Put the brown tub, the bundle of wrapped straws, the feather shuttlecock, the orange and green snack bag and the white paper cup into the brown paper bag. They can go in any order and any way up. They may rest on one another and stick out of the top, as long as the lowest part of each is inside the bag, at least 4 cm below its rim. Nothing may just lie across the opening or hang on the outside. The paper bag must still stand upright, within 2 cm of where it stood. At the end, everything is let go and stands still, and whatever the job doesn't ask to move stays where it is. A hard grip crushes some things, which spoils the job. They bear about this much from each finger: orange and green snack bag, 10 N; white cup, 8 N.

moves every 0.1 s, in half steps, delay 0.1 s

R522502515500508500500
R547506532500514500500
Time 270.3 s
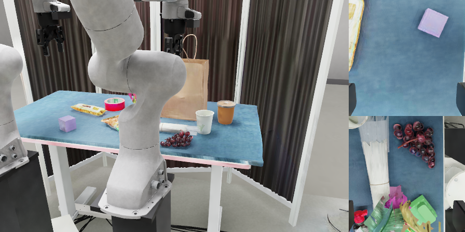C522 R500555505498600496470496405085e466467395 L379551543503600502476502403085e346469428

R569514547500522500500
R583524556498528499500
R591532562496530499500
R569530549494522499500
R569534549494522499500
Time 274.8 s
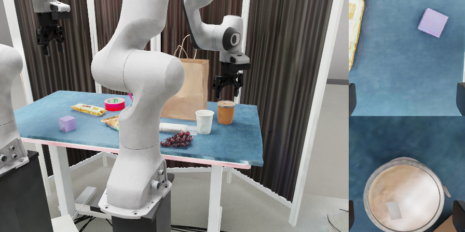C522 R559599545500600499411500455085e499473465 L379551543503600502476502403085e346469428

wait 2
R498498499
R498498499
R498498499
R498498499
R498498499
R495520497
R493544498
R493556498
R493562498
R494554499
R496542501
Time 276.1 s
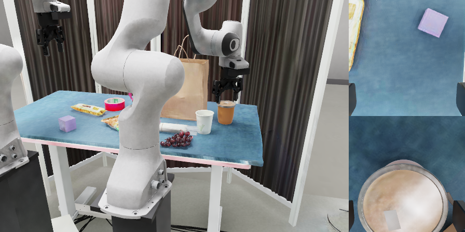C522 R559605544501600499410500456085e500474467 L379551543503600502476502403085e346469428

R496526501
R497514503
R497508503
R497506503
R495506503
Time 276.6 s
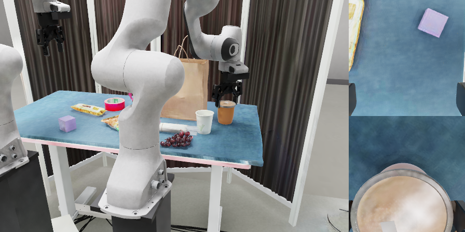C522 R559608544501600499410500456085e501476469 L379551543503600502476502403085e346469428

R495506503
R496506501502498501460
R498506500502498501460
R500504498502498501460
R499508496500498502460
R499508494500498502460
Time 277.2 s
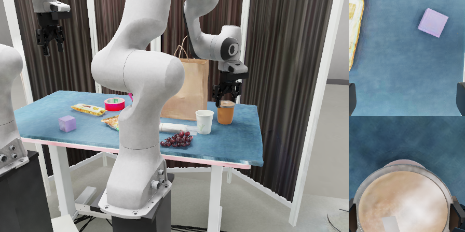C522 R558608545501600500410500456072e501476469 L379551543503600502476502403085e346469428

R499508494500498502460
R499508494
R499508494
R499508494
R499508494
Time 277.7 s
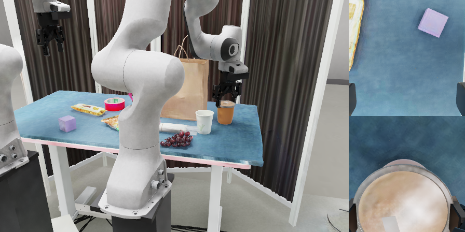C522 R558608545500600500410500456072e501475468 L379551543503600502476502403085e346469428

R499490494
R501470494
R501442494
R501412494
R499372494498506500490
R499338494498512499490
R497316495498524499490
R500354492497522497490
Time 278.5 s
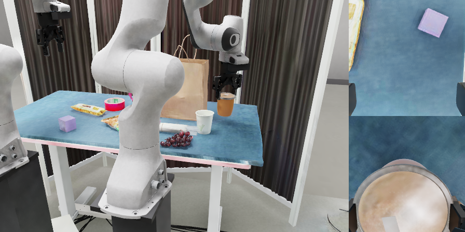C522 R558599546499600501410499456072e499473465 L379551543503600502476502403085e346469428

R498356490497526495490
R492356492495530495490
R486344493493534496490
R479328499492536494490
R473320500492538492490
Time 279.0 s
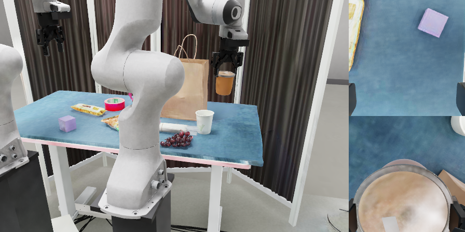C522 R555572548496600503404497472072e493466454 L379551543503600502476502403085e346469428

R466322502492540492490
R460326504492540492490
R449338508492540492490
R439346513492540492490
R434376516492536492490
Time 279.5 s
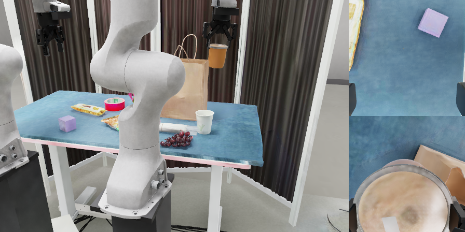C522 R545544553495600503400496493072e488463448 L379551543503600502476502403085e346469428

R434400516491534490490
R435420514491532490490
R461442501491524490490
R459460502491524490490
R456474504491526490490
